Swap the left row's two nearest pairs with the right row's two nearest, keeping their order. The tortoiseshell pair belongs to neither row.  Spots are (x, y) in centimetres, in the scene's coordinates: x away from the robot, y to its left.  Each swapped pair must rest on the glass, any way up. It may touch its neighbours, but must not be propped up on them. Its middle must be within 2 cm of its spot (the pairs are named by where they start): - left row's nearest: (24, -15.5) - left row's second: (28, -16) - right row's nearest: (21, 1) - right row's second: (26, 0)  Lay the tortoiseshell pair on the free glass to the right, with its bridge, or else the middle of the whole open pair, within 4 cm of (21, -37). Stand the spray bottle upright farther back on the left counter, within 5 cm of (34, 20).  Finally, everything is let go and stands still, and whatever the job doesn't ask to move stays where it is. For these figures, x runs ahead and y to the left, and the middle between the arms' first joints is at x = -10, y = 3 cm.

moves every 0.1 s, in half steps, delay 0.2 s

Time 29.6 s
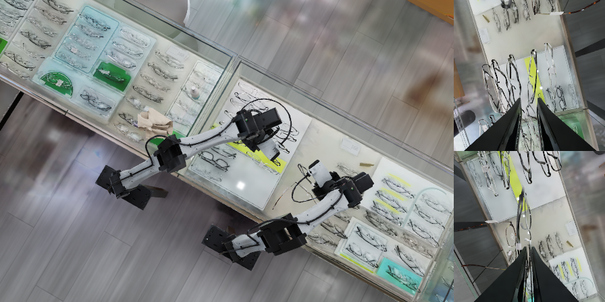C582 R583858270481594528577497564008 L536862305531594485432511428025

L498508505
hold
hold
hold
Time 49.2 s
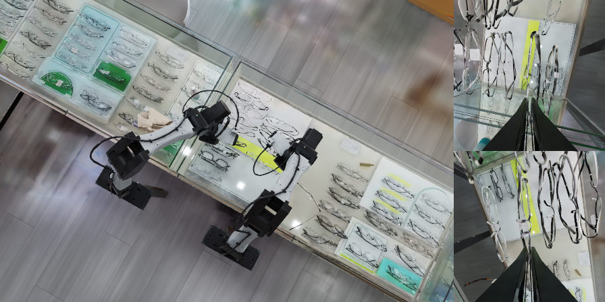C582 R552871294479597513569506572008 L496869314532595498469509405008

R490522498 L507518510505496497500
R489520497 L507516510505496497500
R489520497 L507516510505496497500
R489520497 L506518508
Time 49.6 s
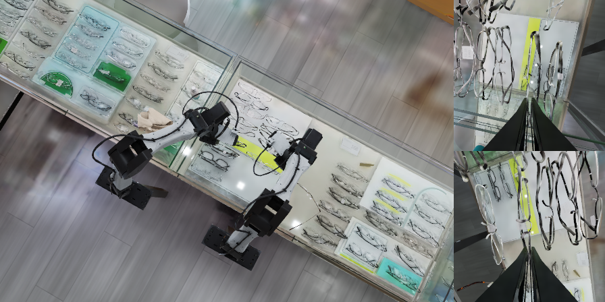C582 R552872295479597514569505572008 L496873315533595499470509405008

R489518497 L505512509
R489516497 L505506509
R489514497 L506500511
R489514497 L506500508
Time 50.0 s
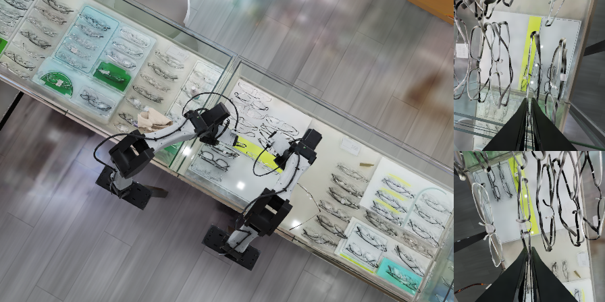C582 R552873295479597514569505572008 L496875315533594499470509405008

R489512497 L504500507
R491506500 L503500505
R495500503 L502500504
R496498505
